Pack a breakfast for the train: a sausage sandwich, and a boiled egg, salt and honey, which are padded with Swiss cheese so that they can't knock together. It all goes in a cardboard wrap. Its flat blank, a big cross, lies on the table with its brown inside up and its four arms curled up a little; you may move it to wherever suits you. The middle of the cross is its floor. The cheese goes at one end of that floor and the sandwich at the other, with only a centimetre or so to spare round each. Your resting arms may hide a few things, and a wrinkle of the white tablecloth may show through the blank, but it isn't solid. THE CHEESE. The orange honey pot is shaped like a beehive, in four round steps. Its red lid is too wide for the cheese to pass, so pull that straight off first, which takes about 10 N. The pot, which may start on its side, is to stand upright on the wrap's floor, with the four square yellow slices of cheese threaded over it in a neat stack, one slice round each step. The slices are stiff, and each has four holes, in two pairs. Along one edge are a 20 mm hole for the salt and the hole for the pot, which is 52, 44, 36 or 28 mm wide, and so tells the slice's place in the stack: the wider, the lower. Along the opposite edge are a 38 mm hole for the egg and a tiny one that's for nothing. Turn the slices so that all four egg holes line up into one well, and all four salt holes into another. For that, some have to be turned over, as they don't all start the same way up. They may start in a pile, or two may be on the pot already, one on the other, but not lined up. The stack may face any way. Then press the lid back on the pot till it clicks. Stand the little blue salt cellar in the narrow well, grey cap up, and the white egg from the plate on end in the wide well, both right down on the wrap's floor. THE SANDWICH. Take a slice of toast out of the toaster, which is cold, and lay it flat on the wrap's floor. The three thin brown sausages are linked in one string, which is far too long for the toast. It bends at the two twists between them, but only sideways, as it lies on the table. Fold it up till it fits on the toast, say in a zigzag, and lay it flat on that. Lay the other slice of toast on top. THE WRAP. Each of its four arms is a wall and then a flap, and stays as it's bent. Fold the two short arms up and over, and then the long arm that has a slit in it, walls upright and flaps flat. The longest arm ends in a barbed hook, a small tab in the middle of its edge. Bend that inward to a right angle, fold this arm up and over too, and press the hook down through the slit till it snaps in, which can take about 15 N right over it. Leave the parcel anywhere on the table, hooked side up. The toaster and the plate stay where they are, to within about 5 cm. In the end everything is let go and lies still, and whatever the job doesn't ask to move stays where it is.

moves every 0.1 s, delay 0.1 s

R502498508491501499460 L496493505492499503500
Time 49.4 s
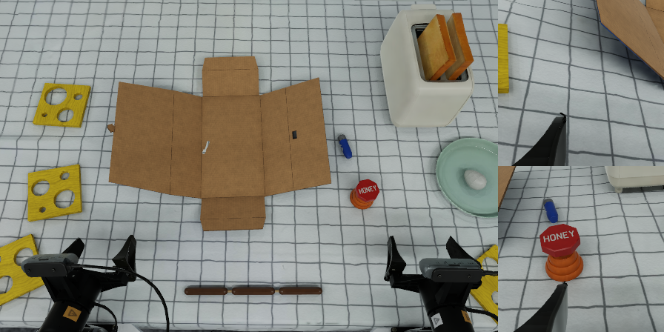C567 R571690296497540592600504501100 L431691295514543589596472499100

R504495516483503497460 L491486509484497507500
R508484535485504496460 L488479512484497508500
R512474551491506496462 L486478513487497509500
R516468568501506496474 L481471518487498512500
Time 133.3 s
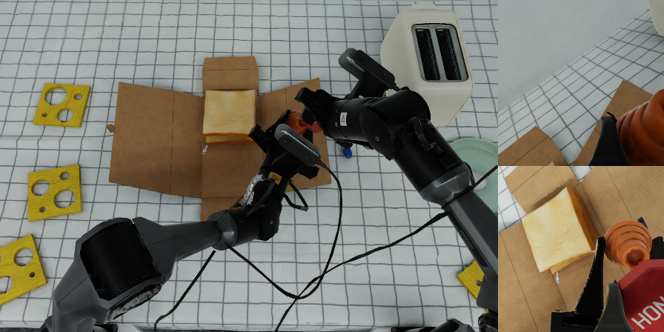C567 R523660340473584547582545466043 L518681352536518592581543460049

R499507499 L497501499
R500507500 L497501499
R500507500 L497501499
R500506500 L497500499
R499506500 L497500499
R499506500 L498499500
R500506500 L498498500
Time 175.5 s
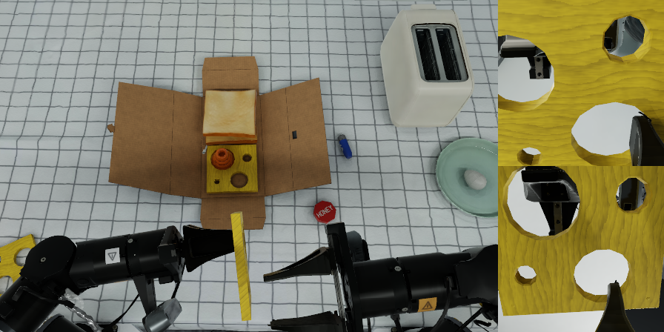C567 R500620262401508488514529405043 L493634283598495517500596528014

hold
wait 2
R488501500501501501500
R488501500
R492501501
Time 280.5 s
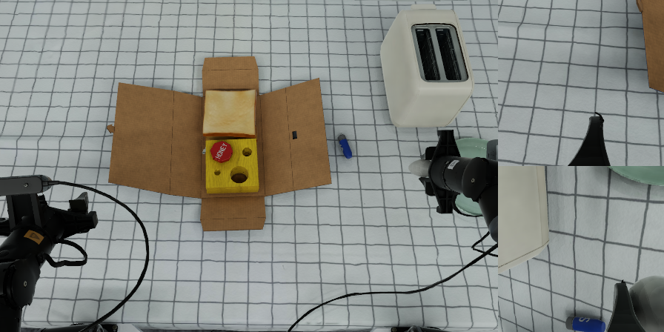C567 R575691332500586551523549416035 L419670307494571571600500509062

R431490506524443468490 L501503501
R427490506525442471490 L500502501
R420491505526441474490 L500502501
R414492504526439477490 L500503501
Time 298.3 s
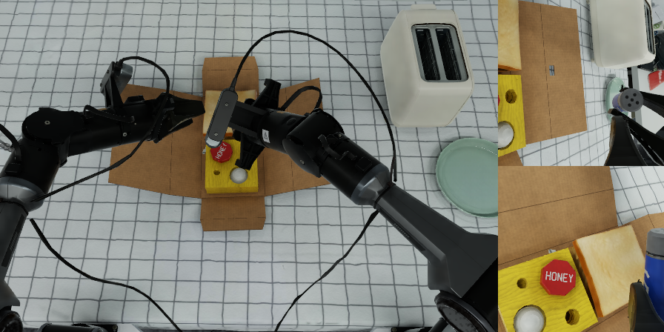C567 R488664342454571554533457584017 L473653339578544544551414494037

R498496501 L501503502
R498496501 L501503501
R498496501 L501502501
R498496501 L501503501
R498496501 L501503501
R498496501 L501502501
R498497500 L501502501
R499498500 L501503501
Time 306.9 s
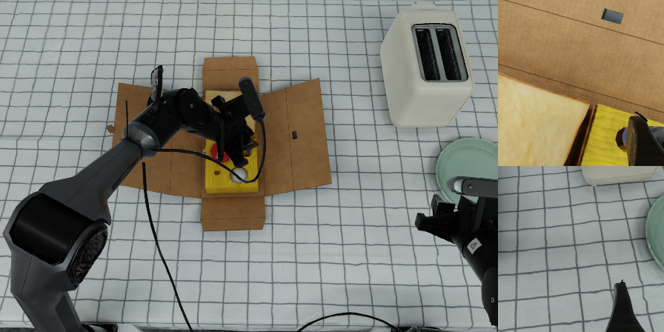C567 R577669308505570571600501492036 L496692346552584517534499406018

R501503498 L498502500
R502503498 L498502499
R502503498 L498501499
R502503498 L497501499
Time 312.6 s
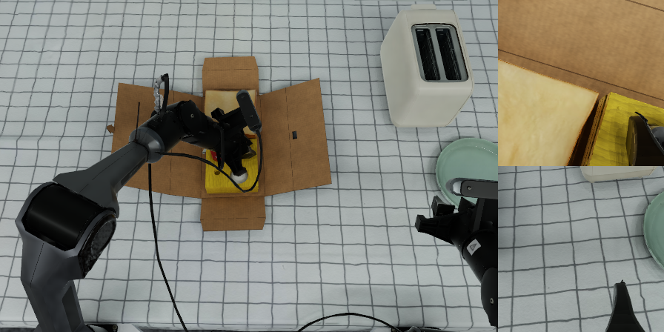C567 R577670307506571570600500492021 L495704346552584516535496406019

R500500500500500500479 L500500500500500500513
hold
hold
hold
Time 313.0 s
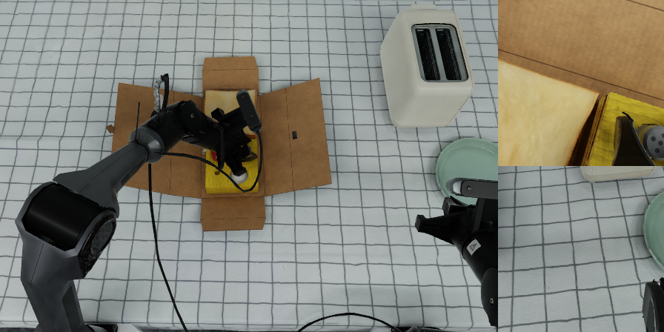C567 R577670307506571570600500492000 L495704346552584516535496406032

hold
R487506506502492498500 L500486499
R474512512504484496500 L500473499
R453522519507474494500 L491464494499497501500
R439529525510467492500 L481459488498494502500
R428535523511463493500 L457465477496485504500
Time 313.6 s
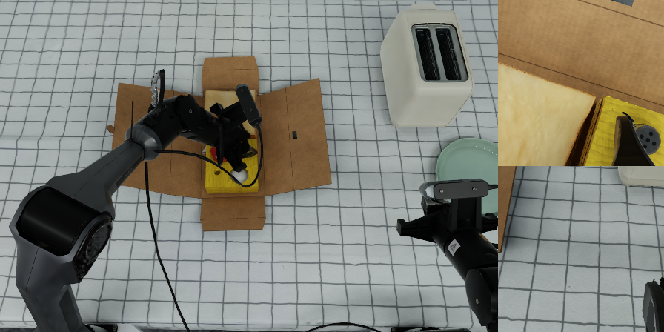C567 R564677312492568573598494517000 L494695345552584517537496407032

R423537519512462494500 L438473467495477506500
R421540509510463498500 L424479460495470506500
R421542500509463500500 L420481458497467505500
R424544485506464504500 L419480459501464503500
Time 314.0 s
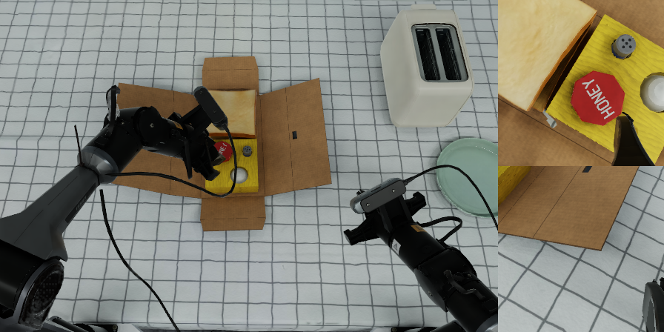C567 R543689316468563570585486551000 L476687335543587523558493419032

R427545473503465507500 L418479461505462502500
R437543460497469511500 L418478462509460501500
R445539453494472513500 L418478462512458500500
R456527463494480511500 L420478462516456498500
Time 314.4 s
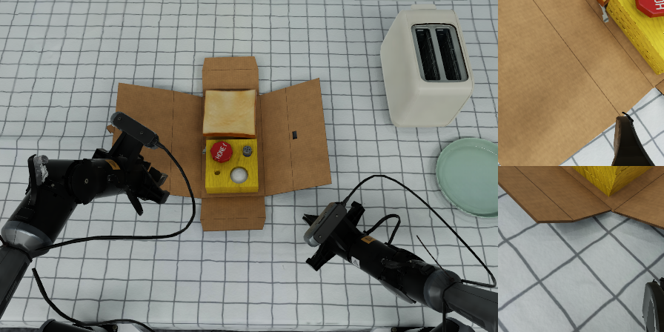C567 R520707307441562553561490579000 L449680321527586543587497450032

R462516476495487509500 L420478463519455497500
R477505490498494505500 L432480469518460498500
R488500498499498503500 L444483474516466499500
R496498502 L466489485511479500500
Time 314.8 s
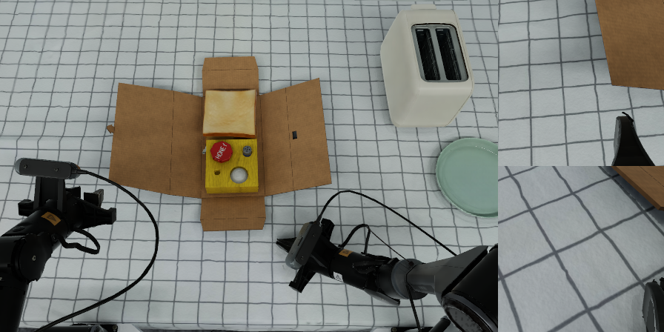C567 R509713299429560538547499588000 L425673310504576565600499495032

R499498502 L482495494506489500500
R499498502 L493497499503496501500
R499498502 L497499500
R499498502 L498498501
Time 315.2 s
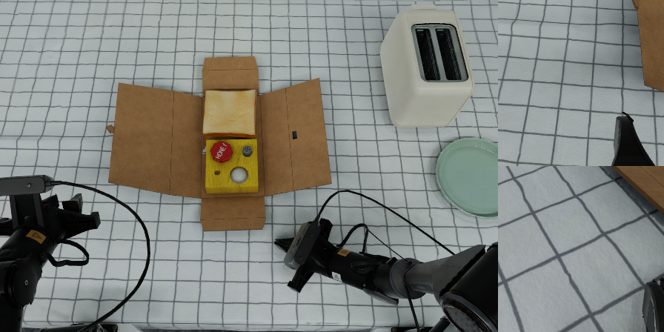C567 R509713299429560538547499588000 L420671307495571570600498509032

R500498502 L498498501
R500498503 L498499501
R500498502 L498499501
R499498502 L498498501
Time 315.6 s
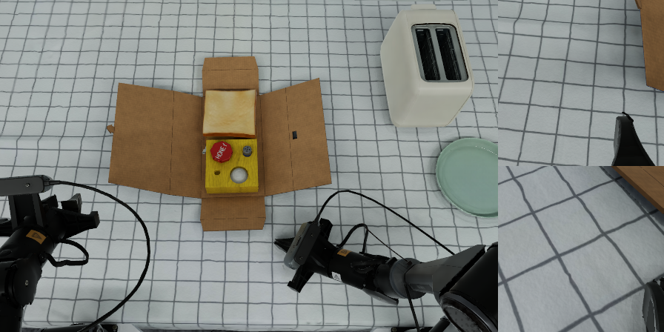C567 R509713299429560538547499588000 L419671307495571570600498509032

R499497502 L498498501
R499497502 L499499501
R500498502
R500498503 L498498501
R500497503 L498498501
R490498505 L499499500
R480499507 L499498501
R473499509 L498499501
R473500510500503501500 L498498501
R480494512500503501500 L498498501
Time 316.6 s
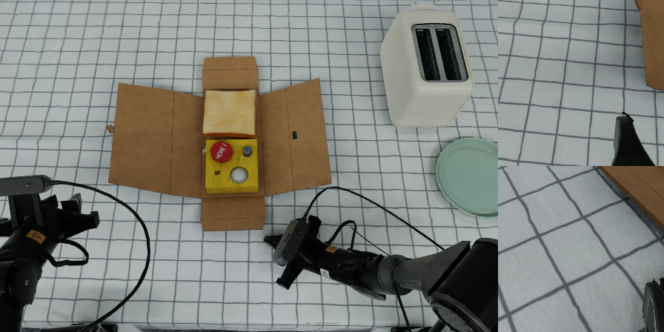C567 R502713300428558538546500589000 L419671307495571570600498509032

R486487513 L499498501
R491482516 L499499500
R491479517 L498499500
R491478520 L498498501
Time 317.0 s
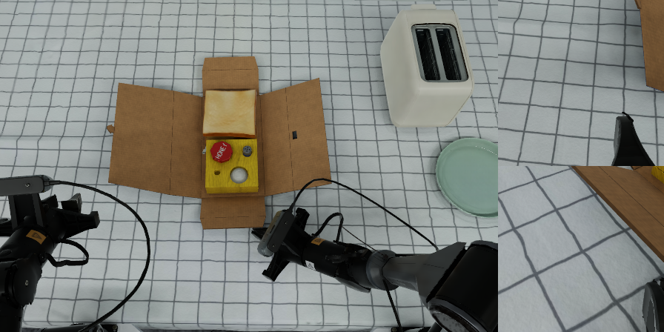C567 R496709304429559538547500588000 L419671307495571570600498509032

R492479523 L498498501
R495480524 L498498501
R498480525 L499498501
R500481526 L499498501
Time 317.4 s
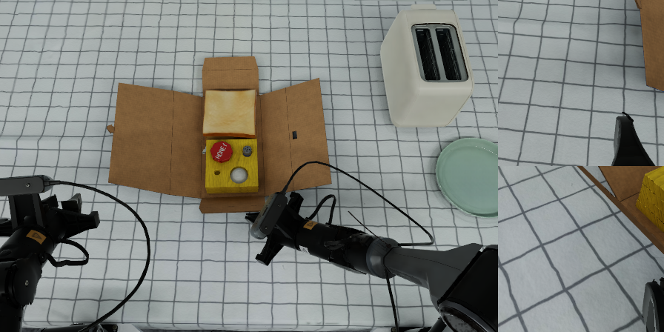C567 R494705310429559538547500588000 L419671307495571570600498509032

R500482526 L498498501
R500484527 L498498501
R500487529 L498498501
R501492521 L499498501
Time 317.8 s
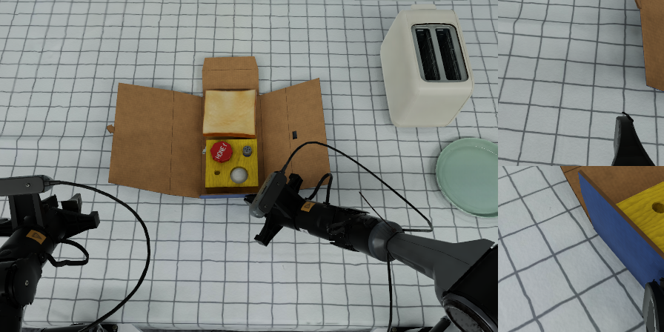C567 R493700318429558538547500588000 L419671307495571570600498509032

R501496512 L499498501
R502497506 L499499500
R502497505 L499499500
R502497505
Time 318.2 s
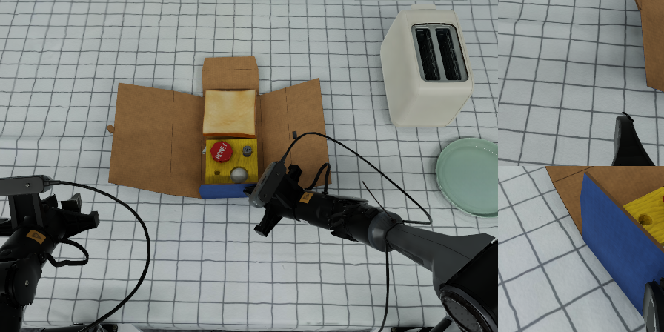C567 R493699321428558538547500588000 L419671307494571570600498509032

R502497505
R502497505
R501498504
R501499503
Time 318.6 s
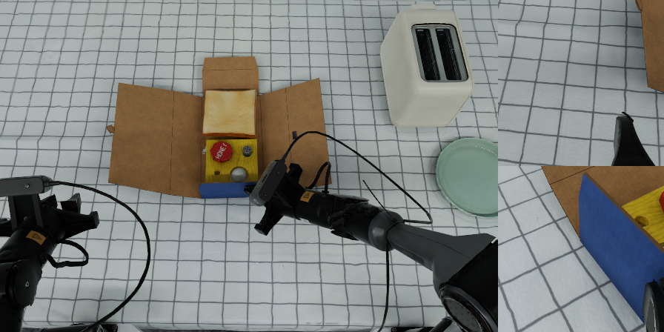C567 R493699322428558539547500588000 L419670307494571571600499509032

R501499502
R501499502
R501499502
R501499502
R501499502
hold
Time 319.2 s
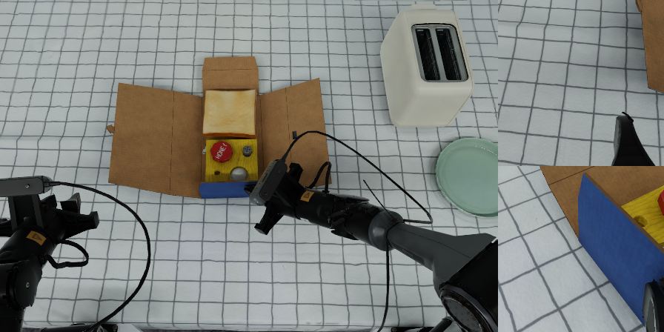C567 R493699322428558539548500588000 L419670307494570571600499509032

hold
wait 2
R500492494 L515503504496512502492
R501484488 L529507508491523505492
R519477486502506497500 L552512515485540509495
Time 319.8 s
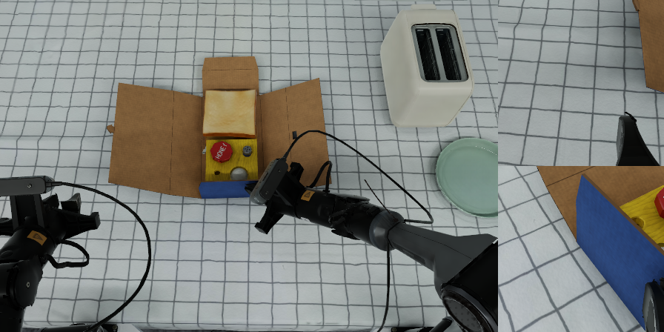C567 R494697322429558540549500587000 L421671308496571570600501504027

R536476485504510494500 L568516518480551511500
R559480484505517490500 L580518520479558511500
R572483484505522489500 L584519519480561511500
R580485484504525491500 L587519519484562508500
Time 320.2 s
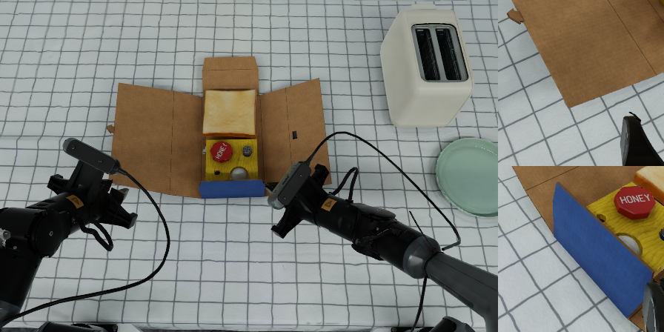C567 R510687319441559555563490577000 L445676315523586545581509442024

R582486484502526493500 L587519519486562506500
R582487484500527496500 L584519518491558502500
R583486485498529498500 L581517516494555499500
R583487485494532501500 L560520510496540497500
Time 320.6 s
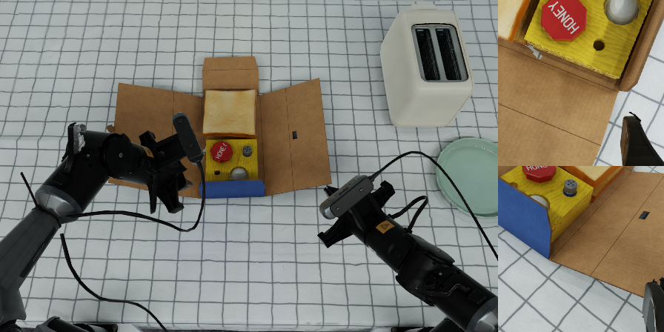C567 R537679315464559572583484554000 L472684323536592514528503404024

R582487483492534503500 L540522505497527497500
R580488482489536505500 L520516500497513498500
R577485483488537507500 L510508499498506498500
R562486486489532508500 L506501499499502498500
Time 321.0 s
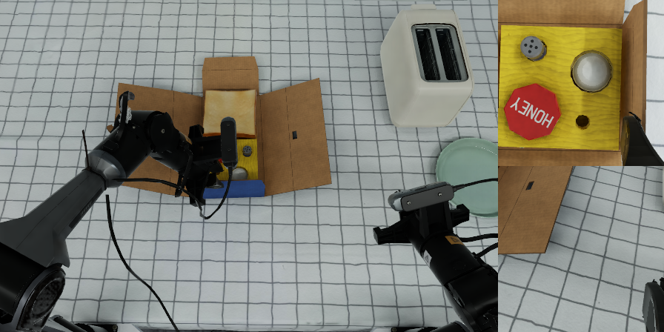C567 R565673310494564576599492514000 L481690324539592503507500400024

R547489488489526508500 L505499500
R525494492493514505500 L504499500
R509499496496505503500 L504499499
R500503499 L504499499
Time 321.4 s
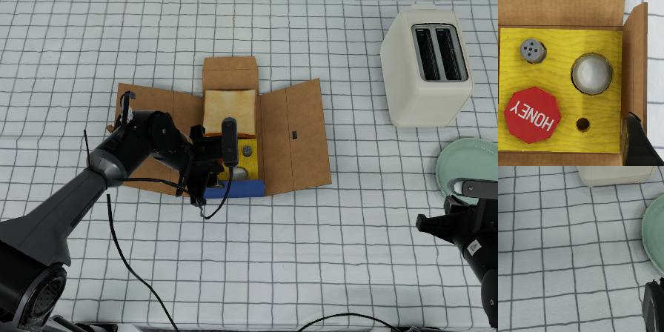C567 R578669307507570571600499491000 L481690324540592503507501400024

R497503500 L504500499
R498503500 L504499499
R498503500 L504499499
R498503500 L504500499
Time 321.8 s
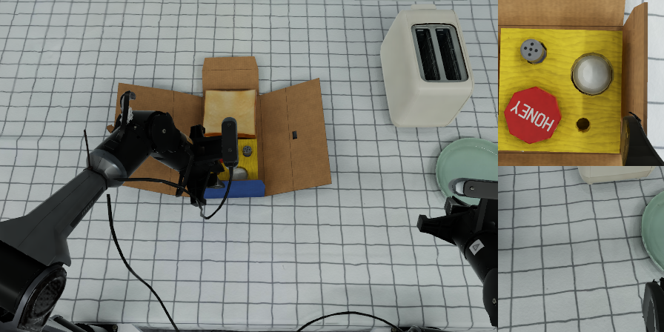C567 R578670307506570571600500491000 L481690324540592503507501400024

R498503500 L504500499
R498503501 L504500499
R498503501 L504499499
R498503500 L504499499
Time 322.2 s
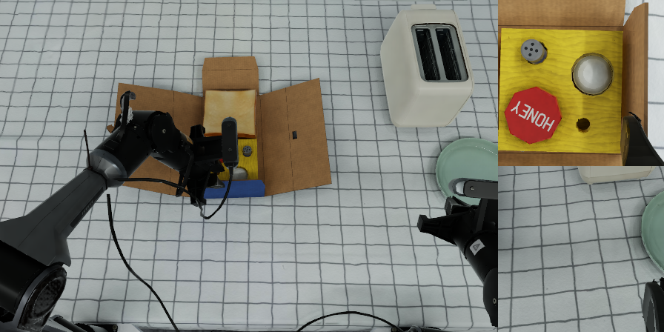C567 R578670307506570571600500491000 L481690324540592503507501400024

R498503500 L503500499
R498503500 L503500499
R498503501 L503500499
R498502501 L503500499
R498503500 L503500499
R498503500 L502500499
R498503500
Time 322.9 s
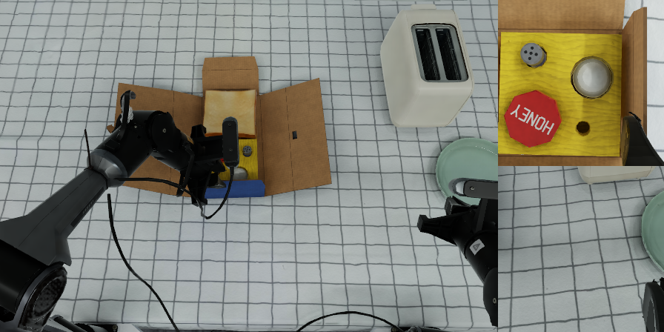C567 R578670307506570571600500492000 L482690324541591503506501400024

R498503500
R498503500
R498502500
R498502500
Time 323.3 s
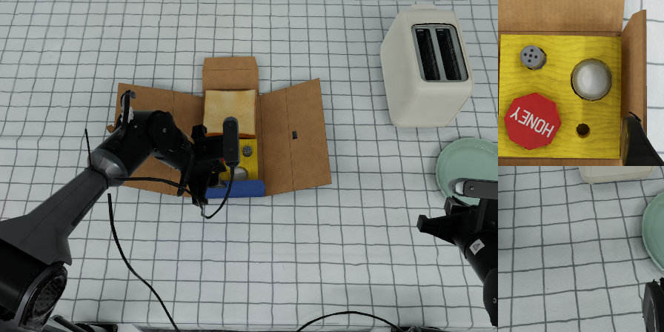C567 R577670307506570571600500492000 L482690324541591503506501400024

R498502500
R499502500 L500509501
R499502500 L500518501
R499502500 L500525501
R499502500 L499529500
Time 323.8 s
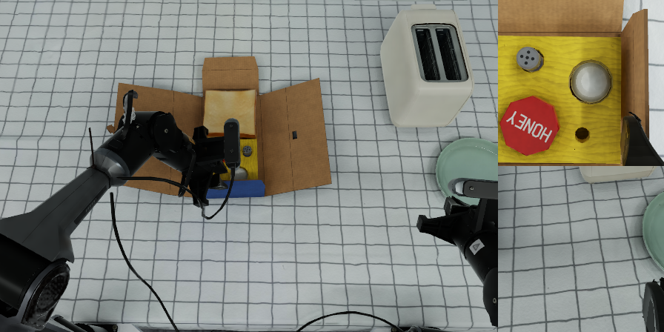C567 R577670307506571571600500492000 L482692324541591502505500400024

R499502500 L499529501
R499502500 L499528501
R499502500 L499519501
R499502500 L499510500
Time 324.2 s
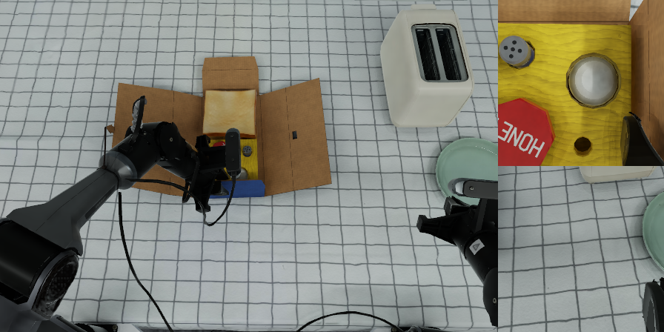C567 R577670307506571571600500492000 L482701324541591502505499400024

R499502500 L499504500
R499502500 L498503499
R499502500 L498503499
R499502500 L498503499
R499502500 L498503499
R499502500 L498502499
R500502500 L498503499
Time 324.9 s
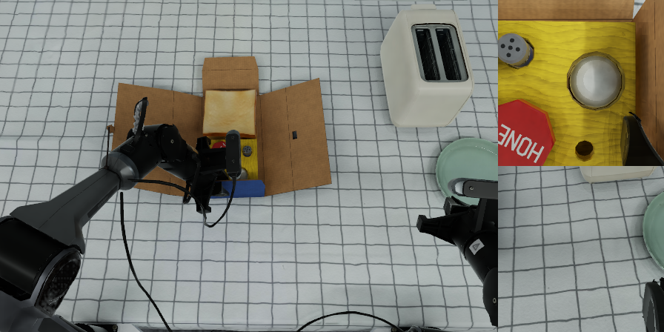C567 R577670307505571571600500492000 L482702324542591502505500400024

L498503499
L498503499
L498503499
L498503499
L499502499
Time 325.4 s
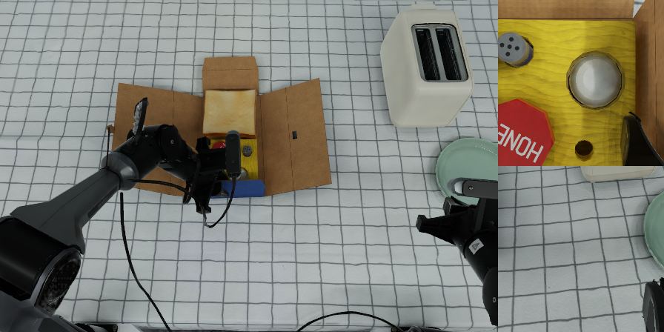C567 R577670307505571570600500492000 L482702324541591502505500400024

hold
hold
hold
L500500500500500500476
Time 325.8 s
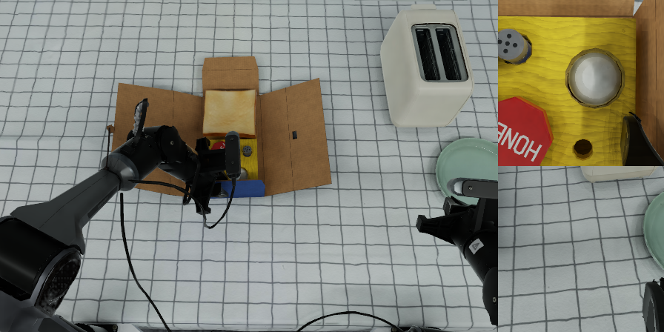C567 R577670307505571570600500493000 L482703324541591502506500400024

L500500500500500500476
L500500500500500500490
hold
hold
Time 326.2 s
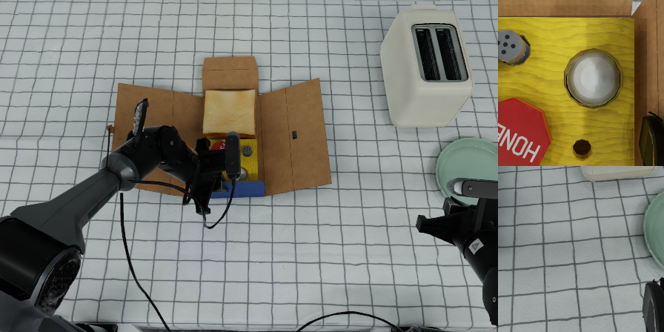C567 R577670307505571570600500492000 L482703324541591502505500400003

hold
L508500496500498500499
L516499492500495500499
L524499488500493500499
L528500485499492500499
L529500483499492500499
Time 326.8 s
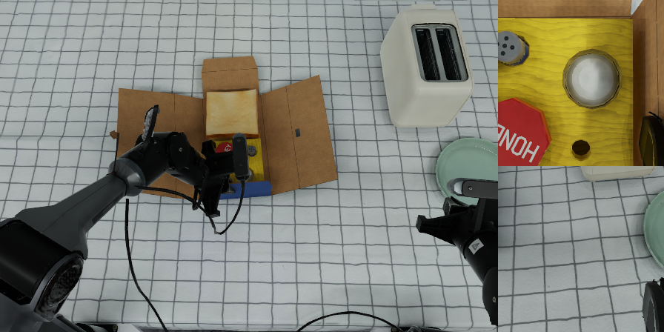C567 R577670307505571570600500492000 L487703323541591505511501401003

L529500481498493500499
L529500481498493500499
L529499482499493500499
L530499483499492500499
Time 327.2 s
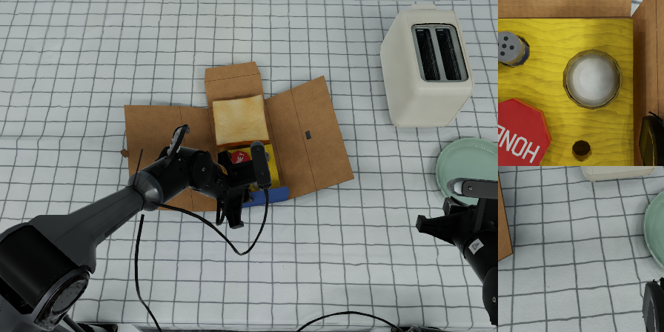C567 R577670307505571570600500492000 L496702318541591509520500402003

L531500483499492500499
L531499484499492500499
L531499485499492500499
L531499486499492500499
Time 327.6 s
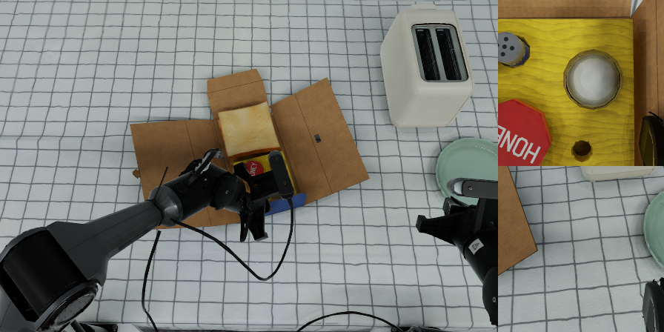C567 R577670307505571570600500492000 L505702314540591512529500404003

L531499487499492500499
L531499487499492500499
L531499487500493500499
L522499491500495500499
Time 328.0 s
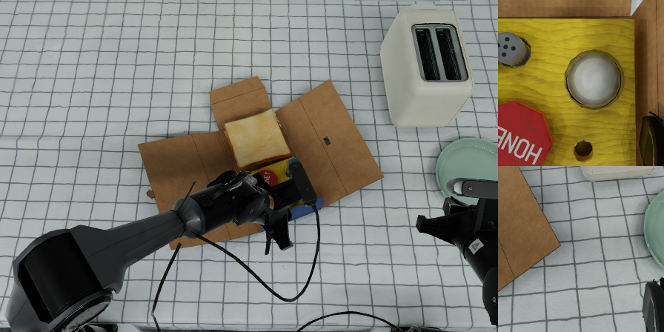C567 R577670307505571570600500492000 L515702309538591516540499408003

L513500494
L506500497
L504500498
L504500498
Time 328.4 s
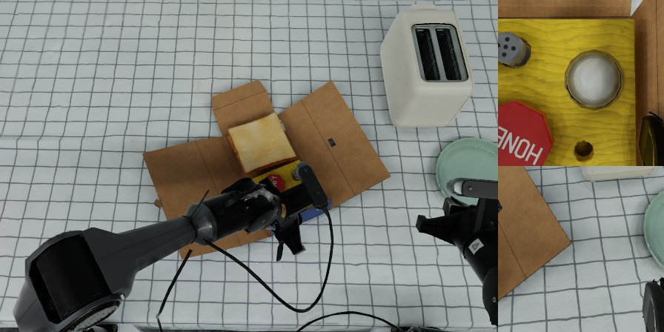C567 R577670307505571570600500492000 L517702308538591517542499409003

L504500498
L504500498
L504500498
L503500498
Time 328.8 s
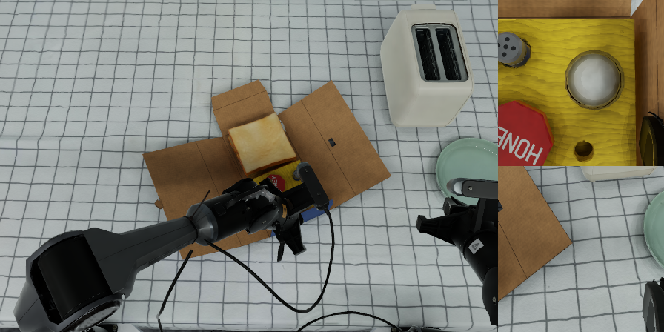C567 R577670307505571570600500492000 L518702308538591517542499409003

L502500498
hold
hold
L501500499500501500521
L501500499500501500521
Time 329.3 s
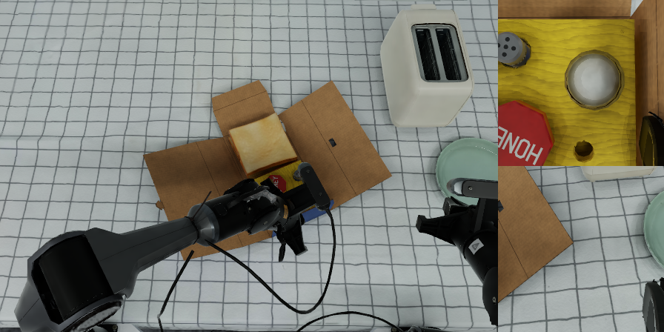C567 R577670307505571570600500492000 L518703308537591517542499409005

L500500500500501500514
L498497503
L498496504
L498497504
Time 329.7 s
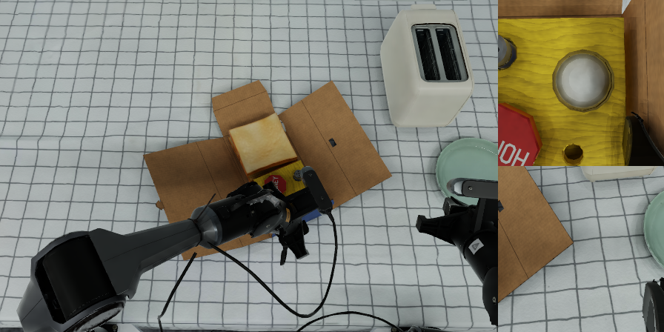C567 R577670307505571570600500492000 L519703307537592516541499409022

L498497504
L497482504
L497468504
L496457504
L496451504
L495464504
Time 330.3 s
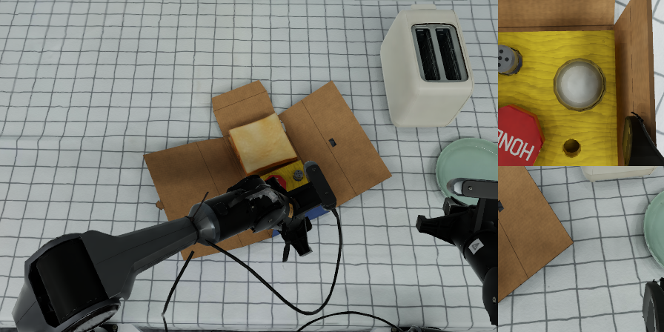C567 R577670307505571570600500492000 L520696307537592515541498409022

L494479504
L493490504
L494493505
L495493505
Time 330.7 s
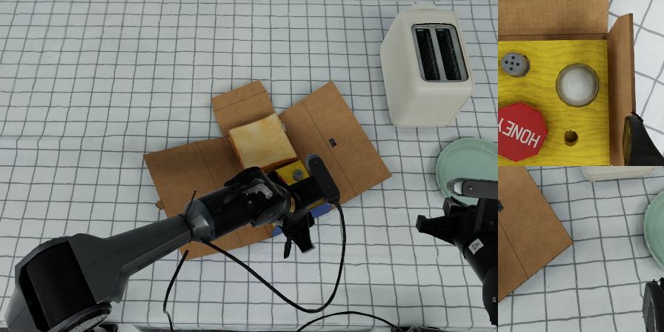C567 R577670307505571570600500492000 L519690306537592514541498409022

L496494505
L496494505
L496494505
L496494505
L497495504
